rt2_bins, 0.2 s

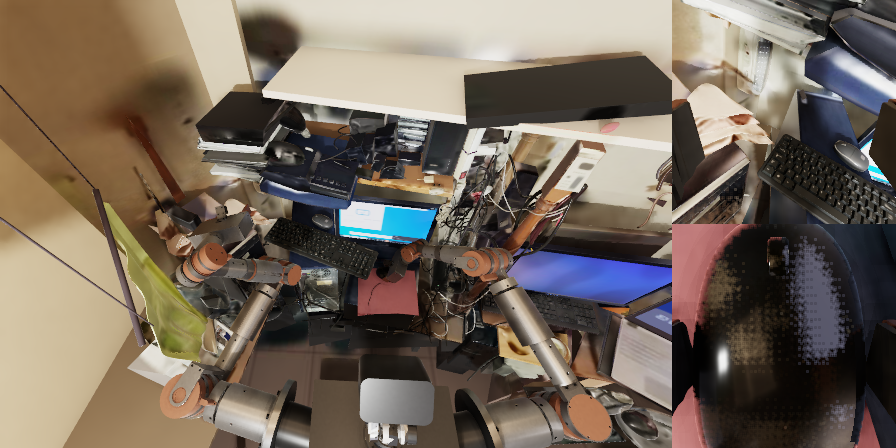R 582 -112 30, 12 32 -94, 94 -35 0, 70. L 473 419 544, 94 1 -35, 11 -96 25, 72. Camera -86 77 1183, 63 4 -77, 5 -100 -2

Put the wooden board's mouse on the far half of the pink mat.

0 127 128 128 128 128 128 0 128 128 128 128 128 128 3
